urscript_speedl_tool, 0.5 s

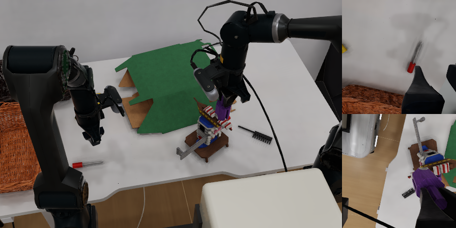R 140 707 635, 0 100 0, -46 0 89, 17. L -219 852 628, 0 100 1, 43 1 -90, 40. Camera 989, 0 77 64, 100 0 0

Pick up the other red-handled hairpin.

speedl(in_tool([0.112, 0.025, 0.027, -0.01, 0.00, -0.16]), a=5) # right
rq_move(255) # right
speedl(in_tool([-0.062, -0.012, 0.065, 0.00, -0.01, 0.35]), a=5) # left
rq_move(153) # left
